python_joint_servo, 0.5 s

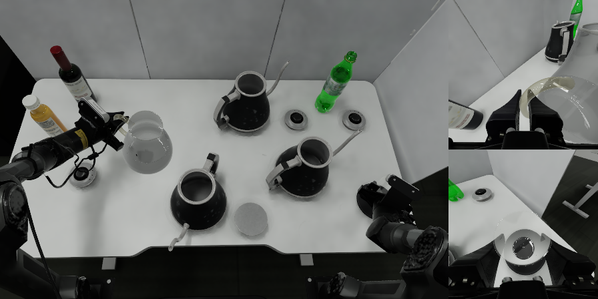R joints -29 91 -14 8 -36 -5, 261 -479 70, 66 -46 -60, -58 -81 -1, 67. L joints 12 102 -50 74 -44 -29, 440 251 148, 73 -52 -44, -66 -72 -23, 11. Camera -3 2 850, 45 -4 -89, 0 -100 4
right.servo_j([-0.512, 1.590, -0.237, 0.134, -0.623, -0.083])
right.gripper.move(0.067)
left.servo_j([0.217, 1.786, -0.864, 1.298, -0.775, -0.499])
left.gripper.move(0.011)

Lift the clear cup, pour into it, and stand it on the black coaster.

right.servo_j([-0.516, 1.594, -0.225, 0.129, -0.639, -0.078])
left.servo_j([0.224, 1.798, -0.847, 1.224, -0.800, -0.612])
left.gripper.move(0.000)
